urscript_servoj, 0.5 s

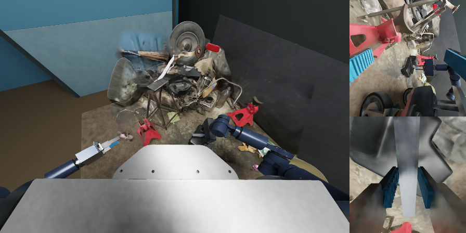R joints 129 -80 23 79 38 -80 -30, 462 -231 119, 10 11 -99, -99 3 -10, 25. L joints -17 -48 94 -138 15 -11 -89, 335 340 332, 71 -63 -33, -3 -49 87, 91. Torso joints 13. Base. Camera 154 2 883, 54 0 -84, 1 -100 0
servoj([2.2532, -1.3971, 0.3983, 1.3718, 0.6555, -1.3947, -0.5173]) # right
rq_move(186) # right
servoj([-0.2921, -0.8430, 1.6323, -2.4079, 0.2587, -0.1927, -1.5564]) # left
rq_move(2) # left
set_torso([0.013])
set_base([0.000, 0.000, 0.0000])

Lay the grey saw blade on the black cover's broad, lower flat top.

servoj([2.2238, -1.4033, 0.3829, 1.3047, 0.6324, -1.3221, -0.5173]) # right
rq_move(255) # right
rq_move(1) # left
